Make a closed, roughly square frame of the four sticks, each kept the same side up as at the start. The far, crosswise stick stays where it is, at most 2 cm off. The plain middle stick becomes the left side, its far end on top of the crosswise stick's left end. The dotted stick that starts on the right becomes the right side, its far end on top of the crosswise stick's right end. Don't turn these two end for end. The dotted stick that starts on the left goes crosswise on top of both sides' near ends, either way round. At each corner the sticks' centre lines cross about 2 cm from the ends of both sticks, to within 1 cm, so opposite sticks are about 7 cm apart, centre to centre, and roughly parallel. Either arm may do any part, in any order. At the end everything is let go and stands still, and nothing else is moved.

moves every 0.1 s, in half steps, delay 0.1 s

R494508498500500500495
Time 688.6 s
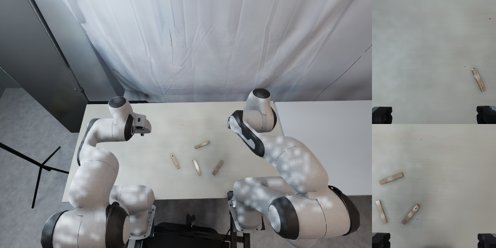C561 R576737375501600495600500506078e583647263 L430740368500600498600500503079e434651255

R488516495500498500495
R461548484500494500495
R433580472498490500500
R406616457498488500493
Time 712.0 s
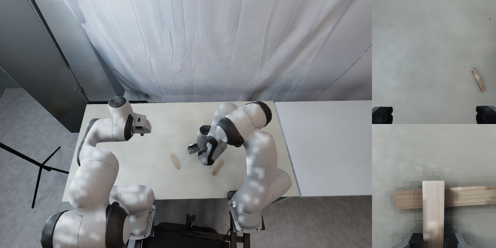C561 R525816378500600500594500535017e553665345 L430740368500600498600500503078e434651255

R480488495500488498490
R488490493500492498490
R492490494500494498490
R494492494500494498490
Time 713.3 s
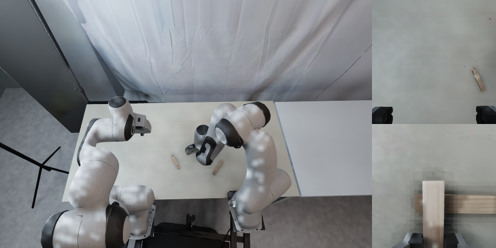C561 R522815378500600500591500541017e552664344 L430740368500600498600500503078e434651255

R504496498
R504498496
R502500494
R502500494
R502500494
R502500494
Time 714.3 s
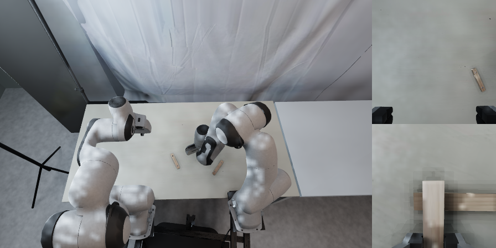C561 R522814377501600500591499541017e552664343 L430740368500600498600500503078e434651255

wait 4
R498506502
R498510502
R498514502
R498516502
R498518502
R498520502
R498520500
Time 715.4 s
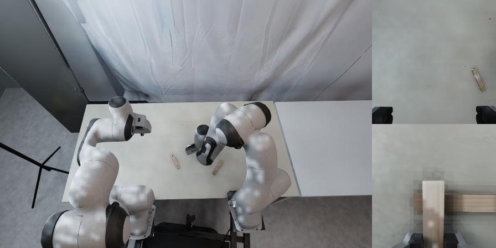C561 R522814378501600501591499541017e552664343 L430740368500600498600500503078e434651255

R498520500
R498520500498502500515
R498520500498502500515
R498520502498502500514
R498518502
R496516504
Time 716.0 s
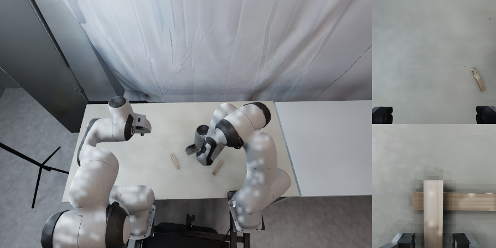C561 R523814377501600500591499541031e552664343 L430740368500600498600500503078e434651255

R496512506
R493508510
R493504510
R496490508500502500516
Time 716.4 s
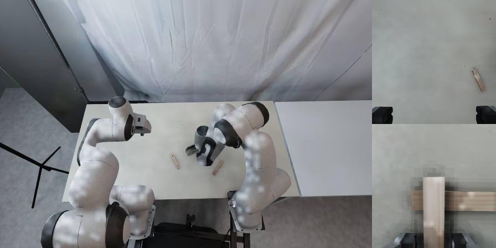C561 R522816377501600500591499541029e551665345 L430740368500600498600500503078e434651255

R498478504500502500516
R502454498500504500508
R506432492498506500500
R523428475496522500500
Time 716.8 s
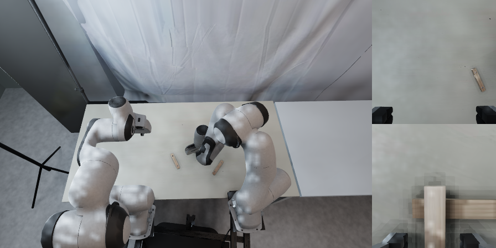C561 R521816379500600501591499541046e551665344 L430740368500600498600500503078e434651255

R540430456496538500500
R566444430494558500500
R581458408492570500500
R588468399492576502500
